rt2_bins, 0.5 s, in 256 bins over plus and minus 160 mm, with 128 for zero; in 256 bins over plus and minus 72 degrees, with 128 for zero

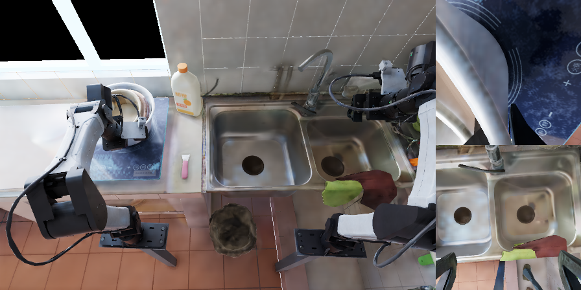R 276 -354 489, 48 0 -88, 1 -100 1, 98. L 276 373 317, 30 9 -95, -92 -22 -31, 9. Camera -157 31 1011, 52 2 -85, 4 -100 -1

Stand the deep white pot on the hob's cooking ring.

0 128 128 128 128 128 128 0 128 128 128 128 128 128 255
